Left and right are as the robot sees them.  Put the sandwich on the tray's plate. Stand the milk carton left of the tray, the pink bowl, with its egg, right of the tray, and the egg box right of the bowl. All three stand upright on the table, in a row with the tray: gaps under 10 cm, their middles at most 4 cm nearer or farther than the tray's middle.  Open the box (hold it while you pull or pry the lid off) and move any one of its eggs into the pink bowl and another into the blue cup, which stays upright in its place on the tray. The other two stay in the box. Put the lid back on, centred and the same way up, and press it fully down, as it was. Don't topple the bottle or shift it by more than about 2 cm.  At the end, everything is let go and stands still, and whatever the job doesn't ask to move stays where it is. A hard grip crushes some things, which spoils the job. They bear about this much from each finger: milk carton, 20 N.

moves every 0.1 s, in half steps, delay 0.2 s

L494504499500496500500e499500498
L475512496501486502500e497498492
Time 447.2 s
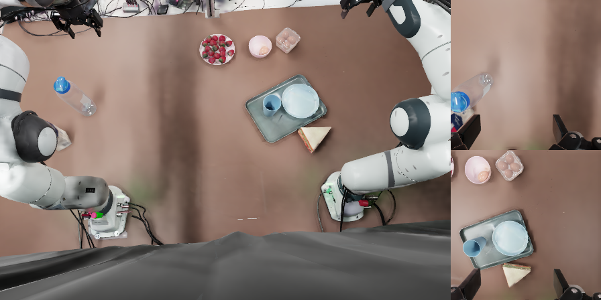C574 R608711429495600493599506516088e625662317 L374721416499600493600501508088e367663303

L447524491501472502500e493496483
L421536484502458503500e491492472
L404548474504446502500e489492464
L393558462505436504500e492490457
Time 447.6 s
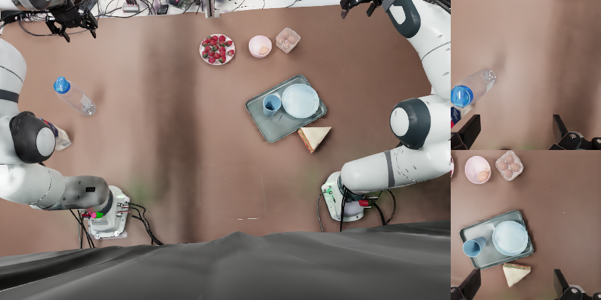C574 R608711429495600493599506516088e625662317 L366724415499600492597503524088e366662301

L383566448505430504500e495490450
L379572435505424504500e499492450
L383578423504420502500e503494449
L389580411504418502500e509496447
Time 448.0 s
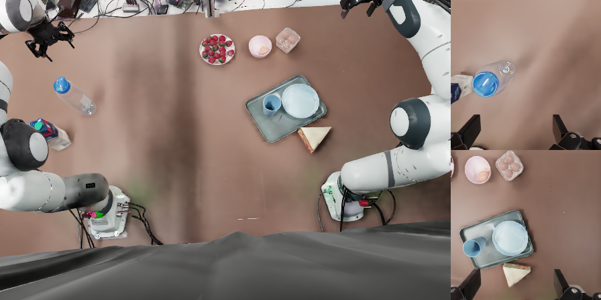C574 R608711429495600493599506516088e625662317 L342737406500600494572504569088e365660293

L397580401505416504500e515496448
L408580393503418505500e519498447
L424578392504424502500e523500452
L438572397504428502500e525502458
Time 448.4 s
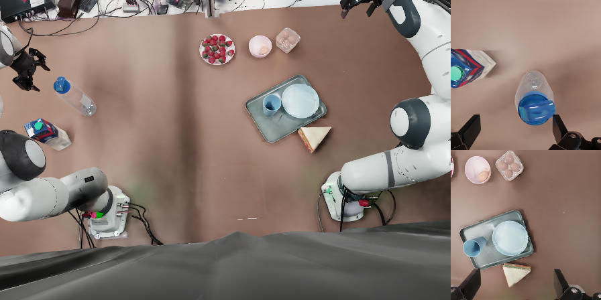C574 R608711429495600493599506516088e625662317 L318754387501600496516503599088e366659283

L452566404504434502500e525502463
L469556414502444503500e526504467
L478544430502454503500e523504474
L486532449502468503500e519504482
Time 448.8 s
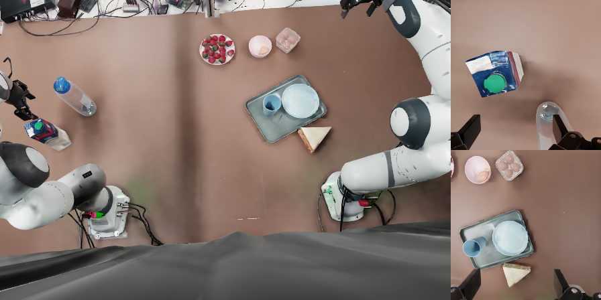C574 R608711429495600493599506516088e625662317 L305769365501600498464502593088e370660275

L492518471501482502500e512502489
L498506490500494500500e504500495
hold
hold
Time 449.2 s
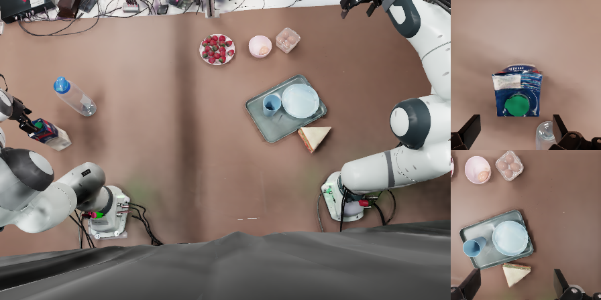C574 R608711429495600493599506516088e625662317 L303775356500600500446501584088e373660272

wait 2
L491516491
L482532485500504500500
L482548485
L490546492
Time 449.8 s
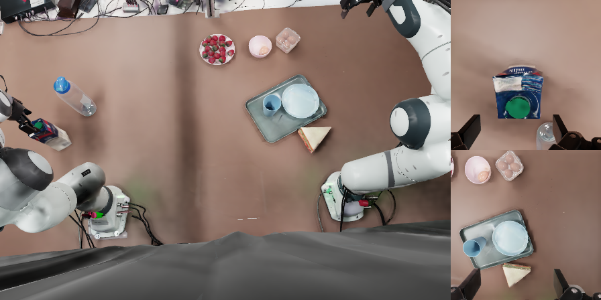C574 R608711429495600493599506516088e625662317 L302775355500600499445501584088e373660272

L496532498
L497526500
L497524500
L498524501
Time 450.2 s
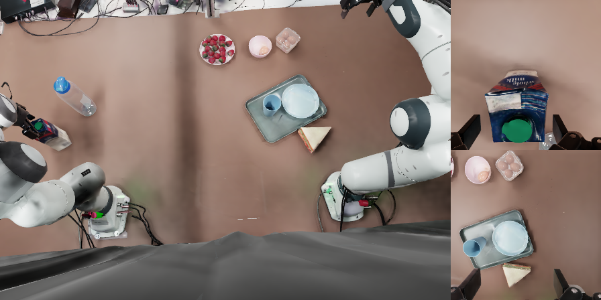C574 R608711429495600493599506516088e625662317 L300785353501600499447501585088e369660276

L498518501
L498514501
L500514500501502502484
L500516500501502502484
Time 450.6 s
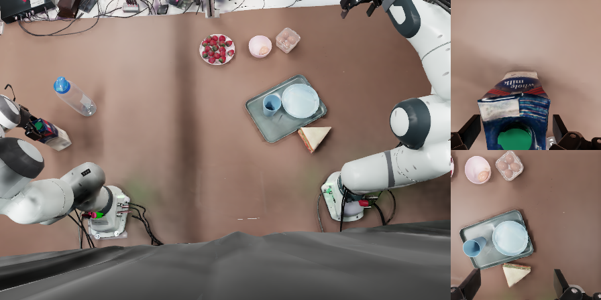C574 R608711429495600493599506516088e625662317 L300789353501600499447501585088e367659278

L500516500501500502487
L498510501
L498504501500500500492
L500500500500500500492
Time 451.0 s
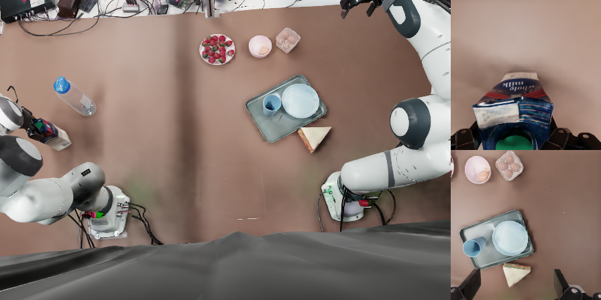C574 R608711429495600493599506516088e625662317 L300791353500600500448500585072e366659279

L500500500500500500493
hold
hold
hold
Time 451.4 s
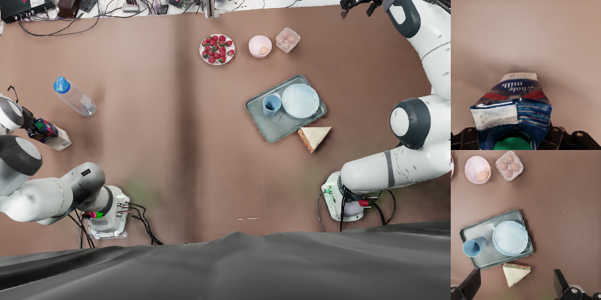C574 R608711429495600493599506516088e625662317 L300791353500600500448500585064e367659279

L500480500
L500460500
L518430502
L539418504
L566424510
L575434513
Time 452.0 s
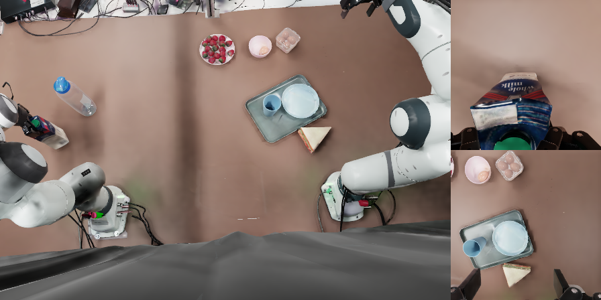C574 R608711429495600493599506516088e625662317 L302782353500600500448500585064e371660274

L581440514
L580438513
L580436513
L578438514
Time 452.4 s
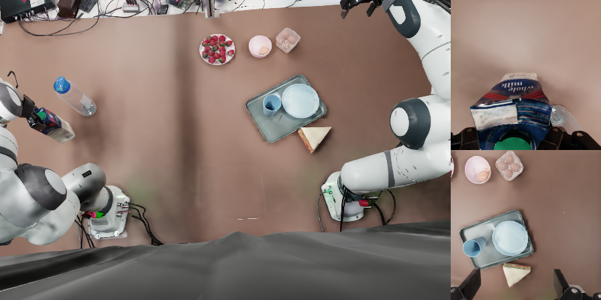C574 R608711429495600493599506516088e625662317 L317768356500600500448500585064e381663262

L578440514
L575440513
L560450509
L546460507
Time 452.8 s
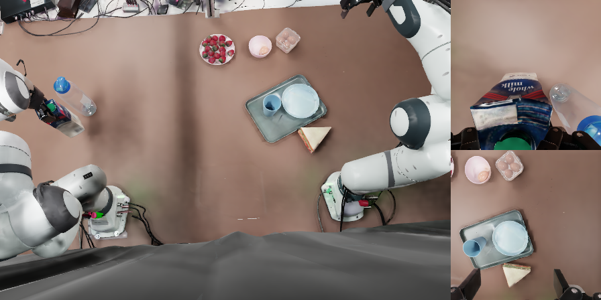C574 R608711429495600493599506516088e625662317 L333756359500600500448500585064e387667254

L522482504
L508494501
hold
hold
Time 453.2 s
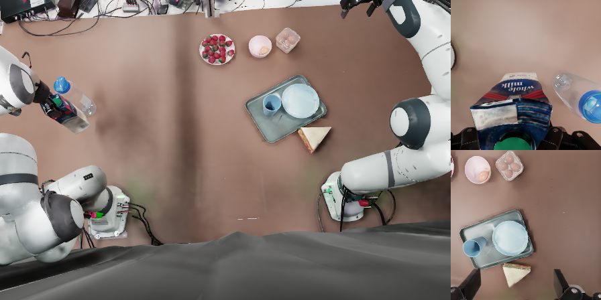C574 R608711429495600493599506516088e625662317 L341749360500600499448500585064e388668251

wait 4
L503496505e496498501
L515494521502508499500e484492509
L534490545500520497500e467484518
L552490568500528497500e448474537
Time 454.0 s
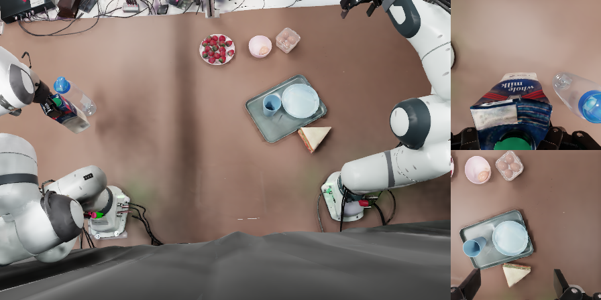C574 R608711429495600493599506516088e625662317 L342749361500600500449500586064e387668252

L568488584500534497500e436470552
L588488595500540497500e435470565
L610492601499544496500e439472584
L632498608498548497500e448478604
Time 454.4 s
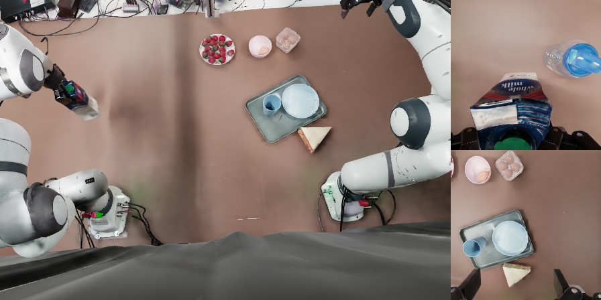C574 R608711429495600493599506516088e625662317 L355747376502600501470499595064e378664259

L655508607499552498500e464486616
L678516598500554500500e484496621
L698530581500554500500e508506624
L712540562500554500500e531516622
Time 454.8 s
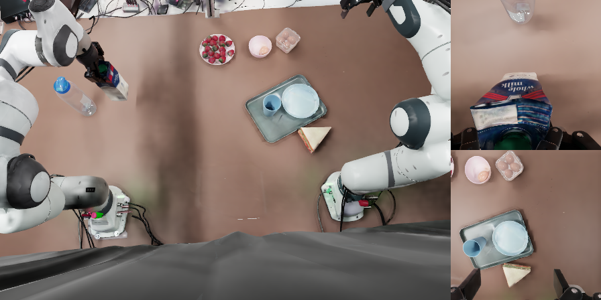C574 R608711429495600493599506516088e625662317 L386747397505600500508500600064e370660280

L724550541500554500500e555528613
L728558516501552502500e573536601
L727566493501550504500e589544582
L713570473501548504500e600550562
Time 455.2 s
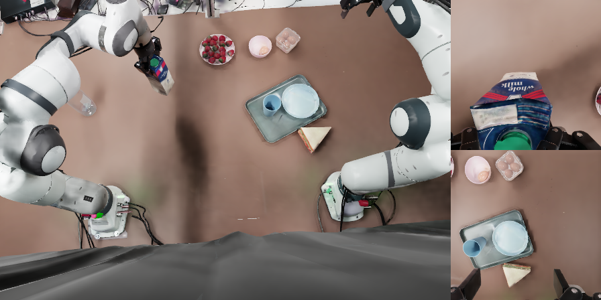C574 R608711429495600493599506516088e625662317 L433757408505600498548499588064e378664303

L693568458502544503500e599554543
L669566448504538502500e590550525
L646560440503532505500e580546510
L614550447502526503500e568542506
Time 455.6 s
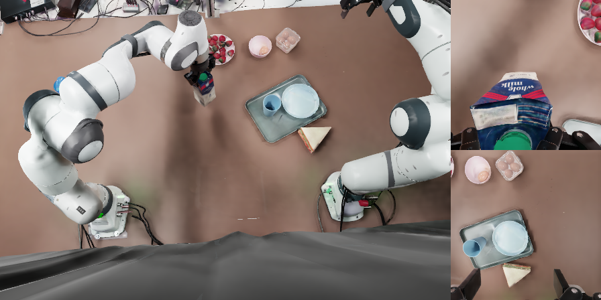C574 R608711429495600493599506516088e625662317 L477772399502600498576500565064e397674315

L580536461502520503500e549532500
L541520479501512502500e526516499
L513506494e509506499
hold
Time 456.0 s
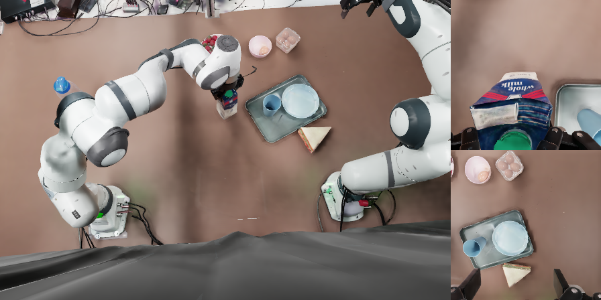C574 R608711429495600493599506516088e625662317 L500782388500600499586500550064e409681316

hold
hold
hold
hold
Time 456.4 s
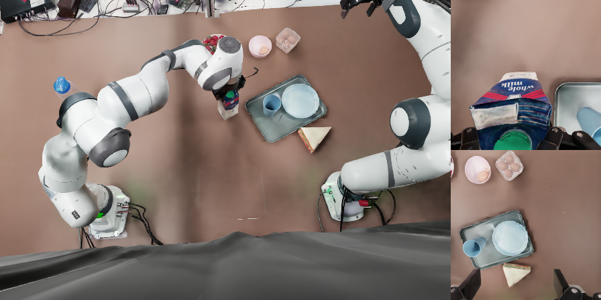C574 R608711429495600493599506516088e625662317 L500782389500600500587500549064e410682316

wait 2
L500516500
L500530500
L501536502
L502520503
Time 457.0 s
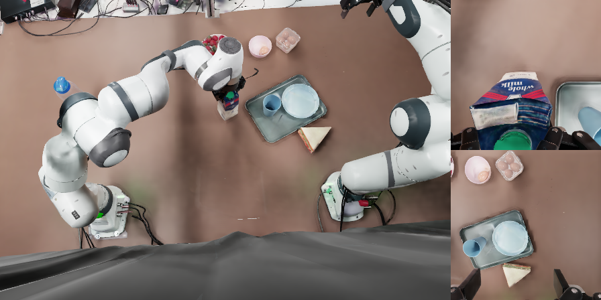C574 R608711429495600493599506516088e625662317 L500783388499600499587501549064e410682316

L501510502
L501512502
L500520500
L501520502
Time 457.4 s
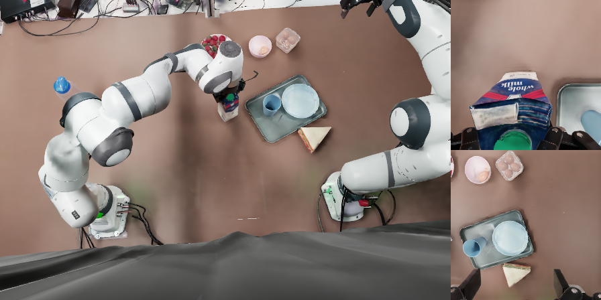C574 R608711429495600493599506516088e625662317 L500788388499600499587501549064e411684317

L501516502
L501514502
L501512502
L501508502502500499521
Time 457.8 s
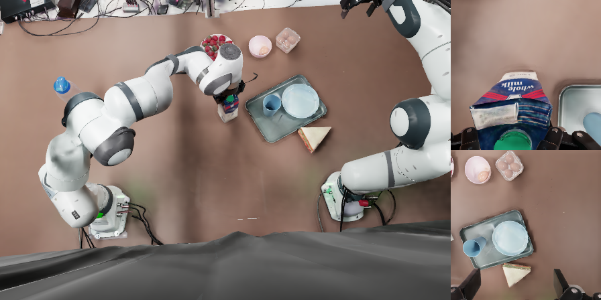C574 R608711429495600493599506516088e625662317 L500791388499600499587501549064e412684317

L500506500502500499521
L500506500500500500519
L500502500500500500509
hold
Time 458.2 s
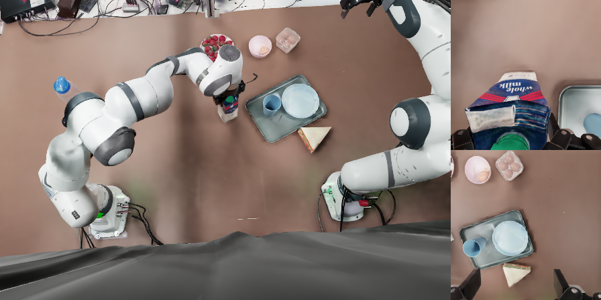C574 R608711429495600493599506516088e625662317 L500792388500600500587500549076e412685317

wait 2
R501524484497508502500 L500474500
R503548469492516503500 L500448500
R503562459491520504500 L497432500500500500460
R500558461493520505500 L497438500500500500460
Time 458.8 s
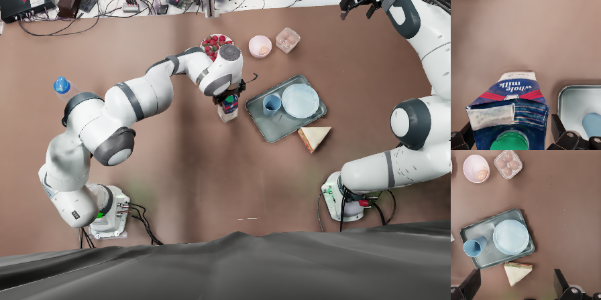C574 R608712428495600492599506513088e625662317 L501791388500600500587500549085e412684317

R499556460493520505500 L497448500500500500460
R501538473497512502500 L497466500500500500463
R502538474495512503500 L492478503500502490473
R500546468492518503500 L491486509503506481483
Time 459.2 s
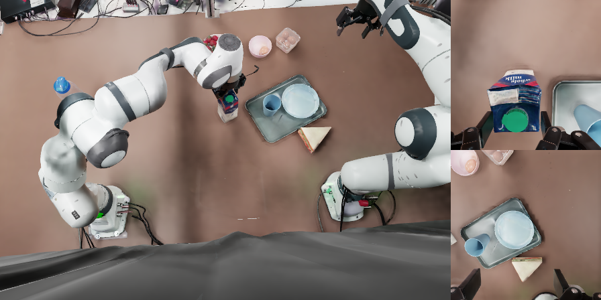C574 R608725419491599486600509498088e626661310 L501778388500600500587499549062e409681315

R503564459491520504500 L486482508504508475493
R500542476497512502500 L490484500501504484500
R499536474497512502500 L494492499501504484500
R499544467493518505500 L496494508503506481500
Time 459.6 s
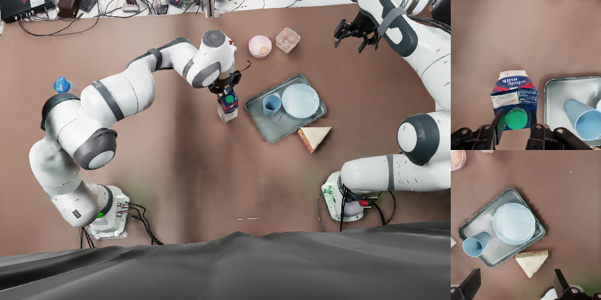C574 R609736412487597481598511485088e627660306 L499773390513599502588488546035e403675313

R502564457492520506500 L486490508503506476500
R503542476495514503500 L487490502501506484500
R500536476496514501500 L496492501503506483500
R497544468492518503500 L498492504503506481500
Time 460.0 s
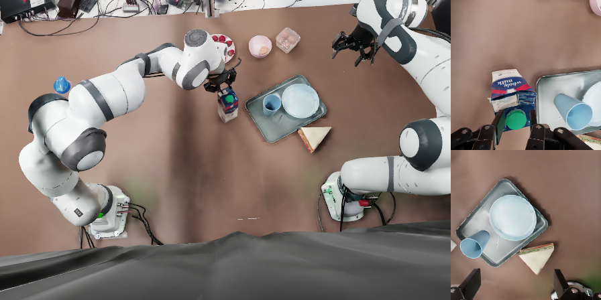C574 R609746406482596478596512473088e628660302 L497771392526597503587475543035e397672311

R502564457492520506500 L485490506504506478500
R503540476497512502500 L487492502502504486500
R500534476497512502500 L496492501503504483500
R497544468492518503500 L498490504503506481500
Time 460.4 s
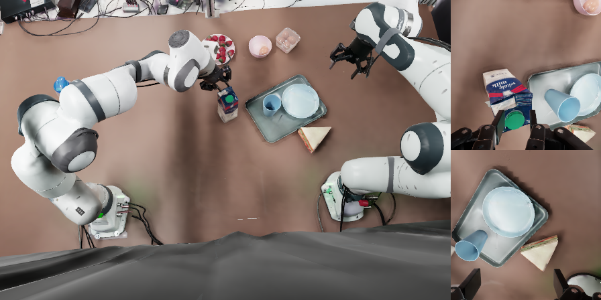C574 R609756399477594475591512461088e628660300 L495769394538592505585463539035e393669309

R502566457491520504500 L487488509504508475500
R503542476497512502500 L490492502501506484500
R500534476497514502500 L496492501503504483500
R499542467493518505500 L495490503503506481500
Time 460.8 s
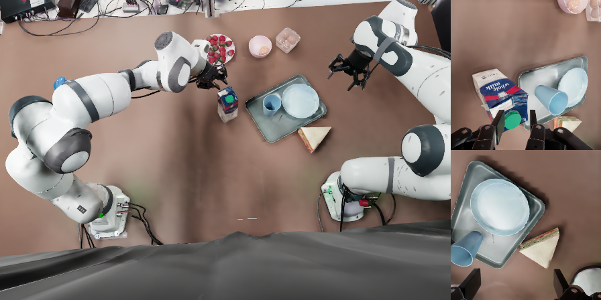C574 R609766392473592473586511450088e628660298 L494767395551586505580451534035e390668308

R502564457491520504500 L487488506504508475500
R501542477497514502500 L490492502502506486500
R500536478497512502500 L496490501501504484500
R500544468493518505500 L495486503503506481500
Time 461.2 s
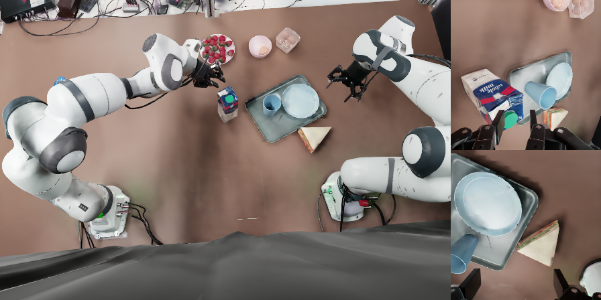C574 R610775386467590472579510439088e628660297 L492765397562578505574440530035e387667307

R504564456491520504500 L487486509504508475500
R503542476497512502500 L490492502504506485500
R498536480494512502500 L496490501503504483500
R498544472492518503500 L494488502503506481500
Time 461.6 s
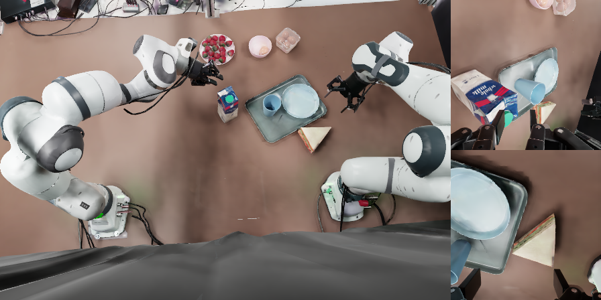C574 R610785379462588472571508430088e629660297 L490763398572570504567430525035e385666308

R503566459491520504500 L489486508503508476500
R503544476497514502500 L491492504501504484500
R500536478497514502500 L495492503504504485500
R499544471492518503500 L495490503505506479500
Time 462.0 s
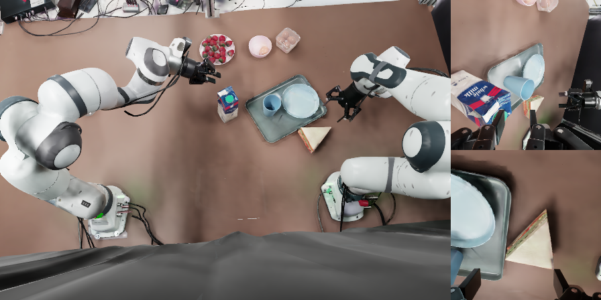C574 R610795372457586471562505422088e629660300 L489761400581559502557421522035e384666309

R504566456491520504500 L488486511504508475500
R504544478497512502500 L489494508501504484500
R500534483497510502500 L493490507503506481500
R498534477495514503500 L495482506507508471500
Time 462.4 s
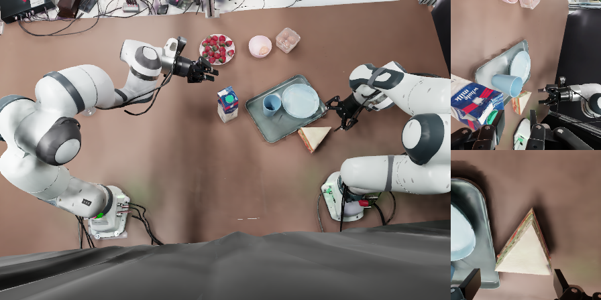C574 R610805366452583472552502415088e630660304 L487759401588548500547413518035e382667311

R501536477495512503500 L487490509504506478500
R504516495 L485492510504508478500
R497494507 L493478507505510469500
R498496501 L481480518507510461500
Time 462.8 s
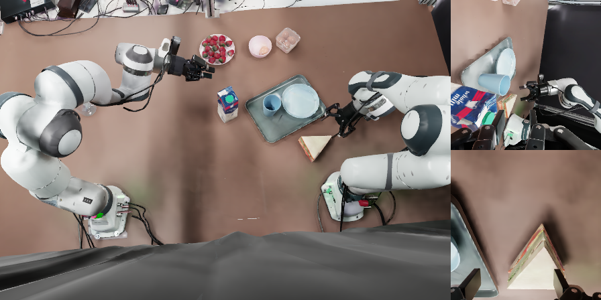C574 R611811362449582474545500411088e630661309 L485757403594533497533407513035e381669315

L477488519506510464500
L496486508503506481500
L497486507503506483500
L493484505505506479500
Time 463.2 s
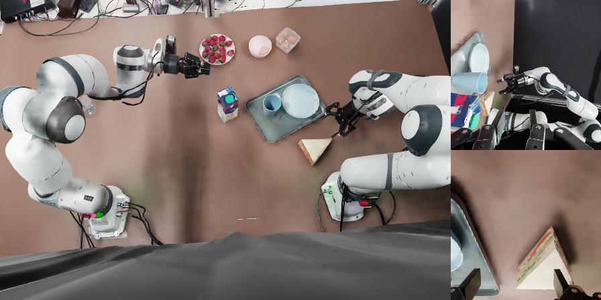C574 R610811362448582474545500411088e630661309 L481754405599511492512401508035e379672323

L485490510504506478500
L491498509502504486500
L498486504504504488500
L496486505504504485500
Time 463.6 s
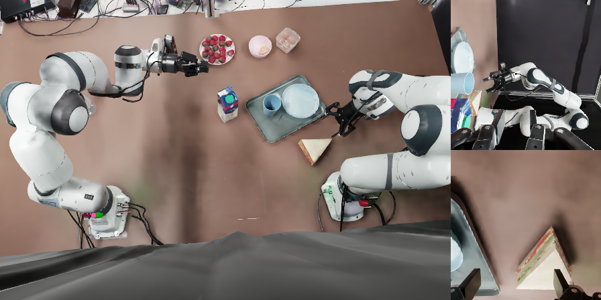C574 R610811362448582474545500411088e630661309 L479752407599498488499400505035e378676329

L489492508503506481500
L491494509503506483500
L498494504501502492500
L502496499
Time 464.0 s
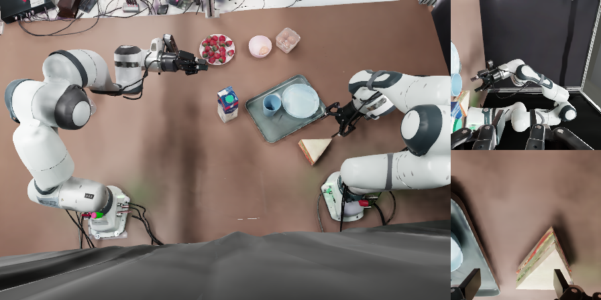C574 R610811362448582474545500411088e630661309 L478750408598487484487401503035e378680333

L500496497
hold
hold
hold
